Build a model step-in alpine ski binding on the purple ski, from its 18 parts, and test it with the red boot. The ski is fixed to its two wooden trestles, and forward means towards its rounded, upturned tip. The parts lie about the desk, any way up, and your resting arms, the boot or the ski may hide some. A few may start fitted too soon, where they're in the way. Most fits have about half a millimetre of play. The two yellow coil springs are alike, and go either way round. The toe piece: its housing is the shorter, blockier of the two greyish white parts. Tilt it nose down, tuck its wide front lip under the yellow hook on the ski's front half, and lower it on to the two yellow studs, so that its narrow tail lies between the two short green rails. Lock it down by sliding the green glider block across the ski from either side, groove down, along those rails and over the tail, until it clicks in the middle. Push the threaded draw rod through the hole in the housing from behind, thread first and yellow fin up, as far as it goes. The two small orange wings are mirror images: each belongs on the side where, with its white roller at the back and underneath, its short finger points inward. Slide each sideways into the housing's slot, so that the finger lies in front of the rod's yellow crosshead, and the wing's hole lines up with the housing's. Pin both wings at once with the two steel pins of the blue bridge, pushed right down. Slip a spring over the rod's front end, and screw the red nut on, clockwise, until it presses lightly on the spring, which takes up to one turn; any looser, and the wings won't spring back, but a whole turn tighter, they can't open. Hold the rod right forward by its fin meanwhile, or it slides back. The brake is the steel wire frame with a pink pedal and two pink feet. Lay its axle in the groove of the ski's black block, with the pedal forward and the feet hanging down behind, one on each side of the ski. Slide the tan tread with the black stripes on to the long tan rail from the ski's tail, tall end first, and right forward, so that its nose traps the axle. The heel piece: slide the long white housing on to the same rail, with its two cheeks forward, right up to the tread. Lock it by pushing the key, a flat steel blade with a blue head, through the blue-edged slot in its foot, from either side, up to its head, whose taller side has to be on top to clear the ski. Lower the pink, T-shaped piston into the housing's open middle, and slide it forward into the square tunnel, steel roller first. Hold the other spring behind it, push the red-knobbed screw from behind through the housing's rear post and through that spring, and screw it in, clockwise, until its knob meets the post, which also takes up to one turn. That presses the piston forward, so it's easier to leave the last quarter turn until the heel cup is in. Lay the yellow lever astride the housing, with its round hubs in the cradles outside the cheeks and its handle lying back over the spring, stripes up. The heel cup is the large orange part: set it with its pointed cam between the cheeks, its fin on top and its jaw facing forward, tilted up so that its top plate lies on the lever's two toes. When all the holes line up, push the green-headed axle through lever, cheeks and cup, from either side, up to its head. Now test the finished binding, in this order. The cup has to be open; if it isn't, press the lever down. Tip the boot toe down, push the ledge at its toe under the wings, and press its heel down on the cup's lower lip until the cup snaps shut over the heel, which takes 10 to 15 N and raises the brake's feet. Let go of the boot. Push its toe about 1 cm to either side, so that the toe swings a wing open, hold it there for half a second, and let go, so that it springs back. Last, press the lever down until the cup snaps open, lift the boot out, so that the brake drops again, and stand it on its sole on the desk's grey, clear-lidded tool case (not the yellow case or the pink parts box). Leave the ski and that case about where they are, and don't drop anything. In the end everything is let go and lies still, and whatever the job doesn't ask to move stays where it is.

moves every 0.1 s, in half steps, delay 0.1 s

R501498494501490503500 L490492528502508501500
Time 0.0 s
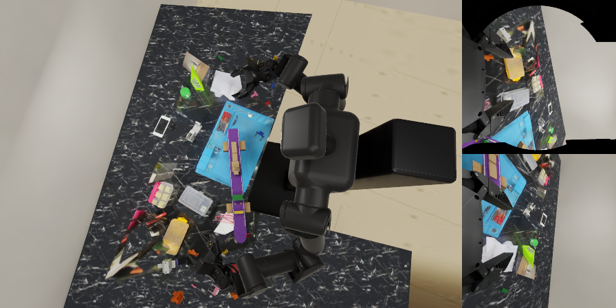C579 R496764388420560493495504600108e616747359 L457764205435559548558497582109e575744196

R502496486501480503500 L481484555501516503500
R507500488502478501500 L476478568500520504500
R504500495502486501500 L482484547501514503500
R507502494502484501500e526476531 L484484548502514501500
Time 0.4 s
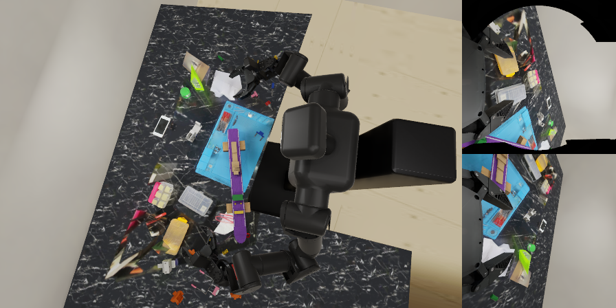C579 R496763386420558483482503598108e620745363 L453761215440557555566498575109e570744194

R505498487501478503500e529470539 L483482560502516501500
R511502494504478502500 L479480569501520503500
R507504494502486501500 L486486548501514503500
R508504492501486498500 L490490548502514501500
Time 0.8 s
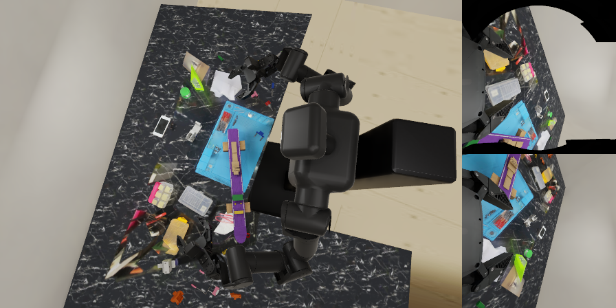C579 R497762383422557473468501595108e623740369 L450757227445556562574498567109e563744192

R509500484500478500500 L493492562501518498500
R509500489502476501500 L493488573499522497500
R509504495502486501500 L496492550500514500500
R511502494501484498500 L505498550497514497500
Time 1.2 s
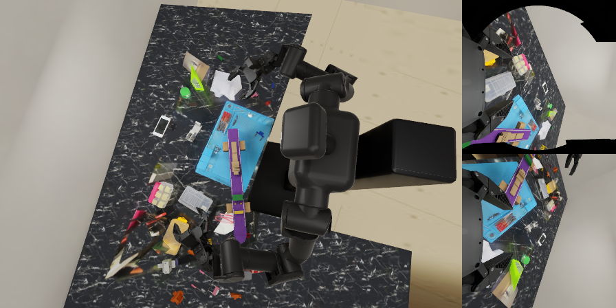C579 R498762380426556463455500589108e624737374 L449756238454557568582497558109e556742190

R517502486500478496500e502478536 L513504562495520491500
R515502489502476496500 L514502573494524493500
R511504494502486496500 L507502544497514497500
R518506493502482494500 L523516532492514488500
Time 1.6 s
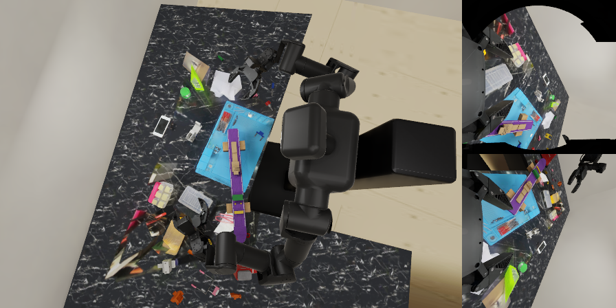C579 R501762378434558453442501582108e624734380 L451757250465561571588495547109e549740188

R530506485502472490500 L542532535484518480500
R522506494501480492500 L532522531488514486500
R528508495501480487500 L538522503486506483500
R543510490502472479500 L551530478478504475500
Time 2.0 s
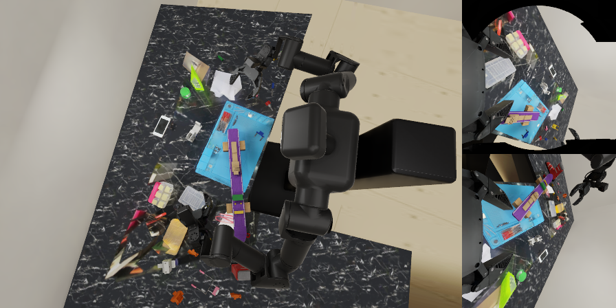C579 R507763375447562442429505570108e624730386 L459763253480572567590487541109e544736185

R528506496504482486500 L533516484485504485500
R527506503502490486500 L525506472488498488500
R542508503503488477500 L535504449483492484500
R536506507505488478500 L529504452482492486500
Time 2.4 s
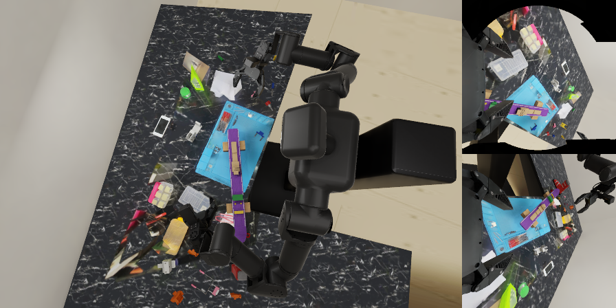C579 R514764374463570438423514562108e622724393 L466765246488582557587481545109e541729179

R534504508505494478500 L528502449484492487500
R537504509506498476500 L529500441485490485500
R539502510508498477500 L528500434484488487500
R536500513508502477500 L527502436483486488500
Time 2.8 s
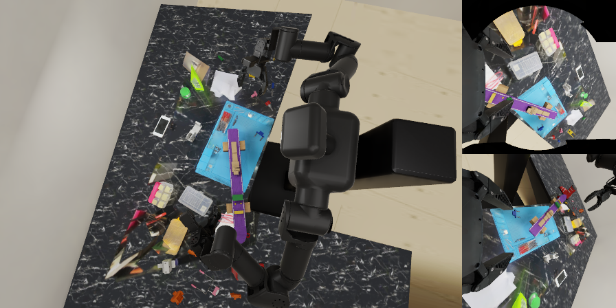C579 R522765376477577440424524560108e620718399 L472766234493588546582478554109e541720173

R534500517509506478500 L526502433483484488500
R532500518509506478500 L524500428481480488500e502374444
R519500510506504485500 L516494442484484491500e498396458
R517500512507506488500 L520490432484480491500e508408466
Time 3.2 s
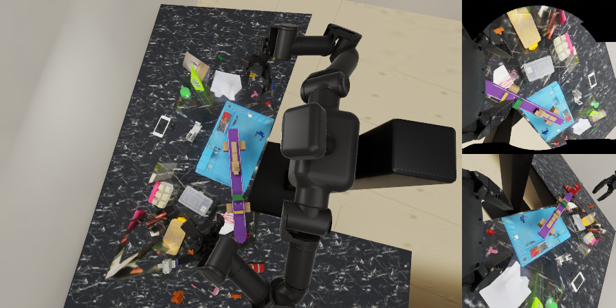C579 R527765379486582445431531565108e619712404 L477767224496592538576478562109e543707166

R524500515509512484500 L522492422482478492500e517422475
R527500518510512482500 L525498421484480491500
R517500512507506490500 L518504451491488492500
R514500513508508491500 L518504451490486493500
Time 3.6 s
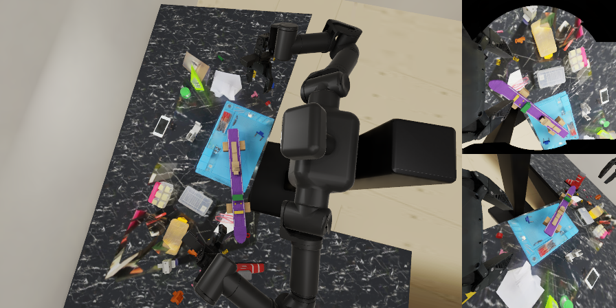C579 R532765382490587451439534572108e617709406 L481766211496596528566481573109e546694162

R519500517510514487500 L524502438487482495500
R520500519513516486500 L527502427486480492500
R512500512508510491500 L520504454492488494500
R512498512508510492500 L521504455492486494500
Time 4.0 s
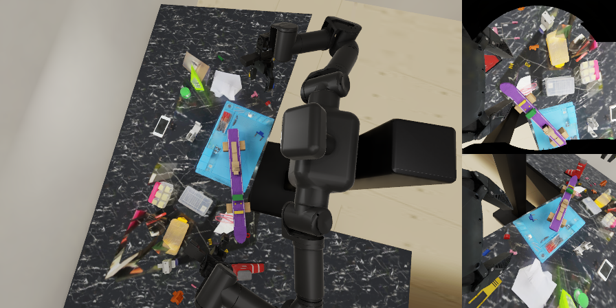C579 R535766386494590458450534580108e616706408 L485765199497598520557485581109e550688160

R516500518511516489500 L529502443490480493500
R518500519511518489500 L530502428487476495500
R519498517511520489500 L534504430487476495500
R520496530516524487500e483384534 L536502431487474495500
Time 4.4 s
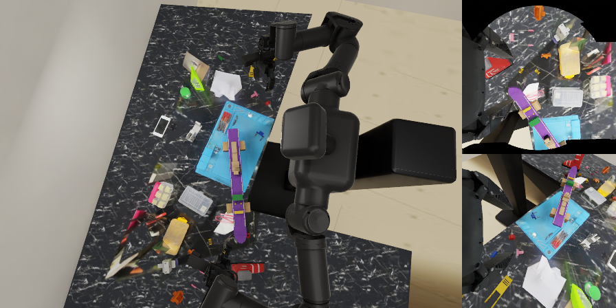C579 R538767388495593463460532586108e614700411 L490766187498599512543490590109e555683160

R521492528519526486500e479394530 L534502434487476495500
R521490526519530486500e480412522 L534502434489476495500
R520488526518532488500e483432514 L536500437489476495500
R519490528517530490500e488446508 L532500440489478495500
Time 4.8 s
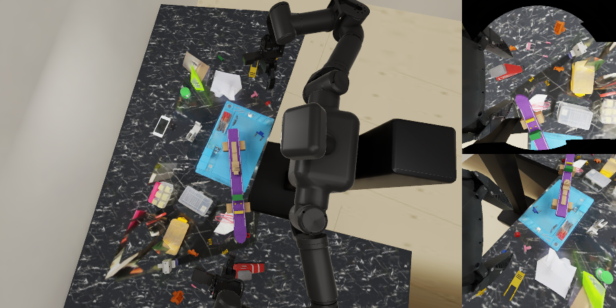C579 R542767393496596473475525594108e613688414 L497766174500600503527497596109e560680159

R514492519512520492500e493462506 L520500463494486498500e514468502
R518498523512522492500 L508500486e507466503
R521500526517530492500 L507502494
R517502520509520493500 L504502500
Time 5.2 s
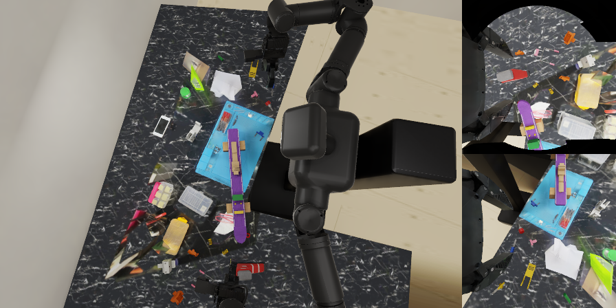C579 R544765398497599485494515599108e613681414 L500766170500600501521499598109e563675160

R519504517507516494500
R516502520512520497500e514466493 Le498474504
R518502519510522496500e512462492 Le497468503
R518502508507510494500 L507502494
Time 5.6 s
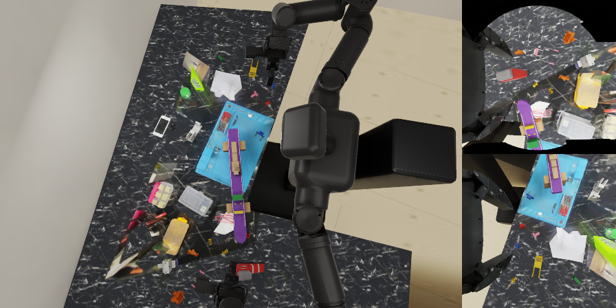C579 R547766401497600492508508599108e615676413 L499766170500600501521499598109e563673160

R513502505506508496500 L503502497
R508500506505510498500
R510500507505512498500 Le497476503
R509500508505510498500 Le496470505
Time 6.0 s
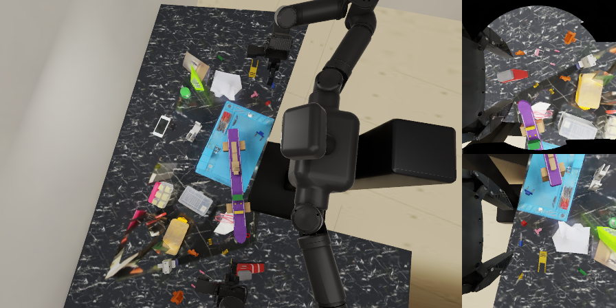C579 R549766403499600497515504599108e616673412 L499766170500600501521499598109e563670160

R510502507505510498500 L506500496
R508500506505510498500 L505500498
R507500503503506499500
Le497484503
